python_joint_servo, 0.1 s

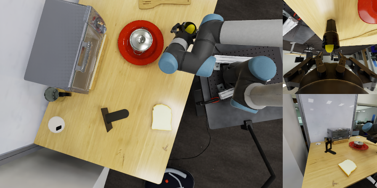R joints -209 -89 126 -107 -146 -67, 288 -239 165, -56 -64 -52, 75 -66 0, 56. Camera 569 70 921, -1 -5 -100, -99 15 0
arm.servo_j([-3.641, -1.561, 2.201, -1.866, -2.556, -1.165])
arm.gripper.move(0.056)

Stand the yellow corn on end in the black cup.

arm.servo_j([-3.554, -1.587, 2.043, -1.567, -2.522, -1.025])
arm.gripper.move(0.085)
